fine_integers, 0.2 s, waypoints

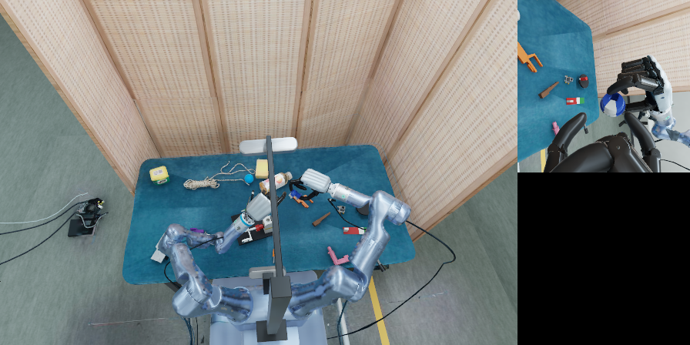R 372 -131 377, -41 74 -53, 58 66 47, 35, tips -33 97 114, -52 123 135, -52 87 95, -55 85 65, -70 83 53. L 354 -66 397, 37 -83 -41, -9 -47 88, 43, tips 23 97 121, 45 128 140, 38 76 82, 48 74 63, 62 70 51. Camera -181 36 1406, 54 -2 -84, -6 -100 -1
37237,-13071,37705,-5431,-22302,-9303,3457,-3256,9741,11418,-5175,12321,13469,-5242,8680,9493,-5506,8459,6478,-7042,8275,5310,35422,-6638,39693,20134,1499,4475,4315,2344,9653,12101,4482,12757,13989,3823,7580,8241,4826,7447,6322,6242,7026,5120

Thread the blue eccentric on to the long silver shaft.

37237,-13071,37705,-5455,-22302,-9320,0,-3262,9736,11431,-5173,12307,13465,-5242,8680,9492,-5506,8459,6478,-7042,8275,5310,35558,-7538,39769,20132,1371,4538,5001,2321,9692,12043,4481,12736,13985,3822,7580,8240,4826,7447,6322,6234,7027,5108
